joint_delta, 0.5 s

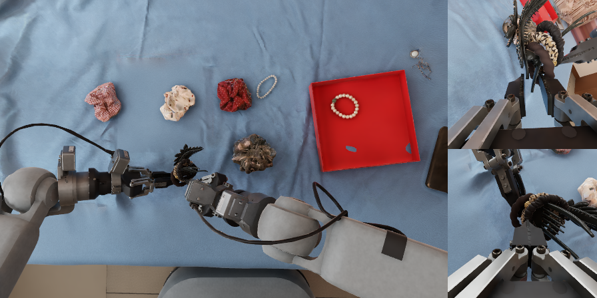R joints 1 56 -72 97 63 -24 1, 423 112 132, 23 63 -74, 94 -34 0, 0. L joints 33 -42 26 -64 -64 32 60, 427 149 104, 5 -90 -44, -47 -41 78, 16. Camera 459 -1 855, 5 4 -100, 1 -100 -4

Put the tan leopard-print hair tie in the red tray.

R501504499498502501502515 L500500500500500500500484
